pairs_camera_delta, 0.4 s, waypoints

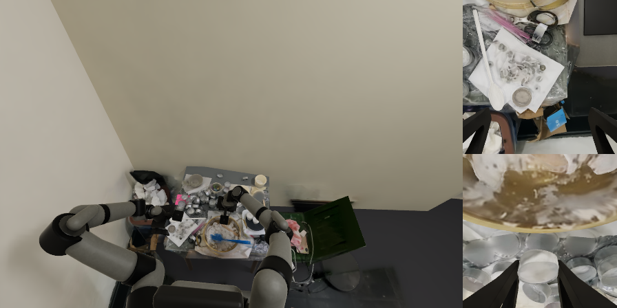R -23 301 1229, -2 53 85, -99 -15 7, 34. L -289 333 1052, 27 65 71, -12 75 -65, 89. Camera 1177, 3 -65 -76

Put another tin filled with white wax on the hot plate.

R: position x=+38 y=-17 z=-72 rotation rx=+0.5 ry=+4.9 rz=+5.3 grip=-7 | L: position x=+0 y=+0 z=+0 rotation rx=+0.0 ry=+0.0 rz=+0.1 grip=+1
